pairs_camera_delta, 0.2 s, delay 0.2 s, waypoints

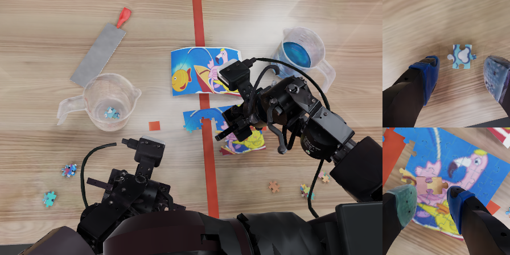R 86 -14 890, -30 13 95, 78 -53 32, 23. L -99 121 841, -11 12 99, 95 30 7, 34. Camera 853, 17 -32 -93

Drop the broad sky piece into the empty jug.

R: position x=+55 y=+11 z=+8 rotation rx=+2.0 ry=-3.4 rz=-12.3 grip=-2 | L: rotation rx=+0.0 ry=+0.3 rz=+0.3 grip=+1
